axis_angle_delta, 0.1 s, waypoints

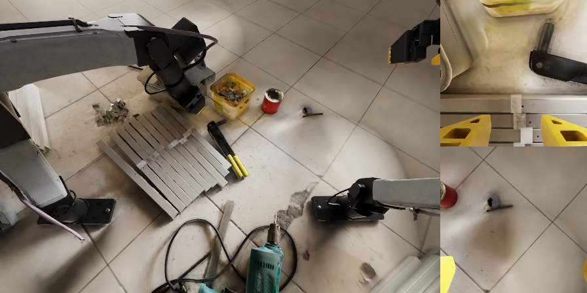R 267 -448 317, 49 -2 -87, -3 -100 1, 94. L 296 67 138, 21 -24 -95, -73 -68 1, 36. Camera -77 -4 552, 47 -2 -88, -1 -100 2

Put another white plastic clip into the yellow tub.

right position: 0.0 0.0 0.0
left position: -1.2 1.5 0.4; rotation: -0.69 -0.72 0.07 4.0; gripper: 3.6
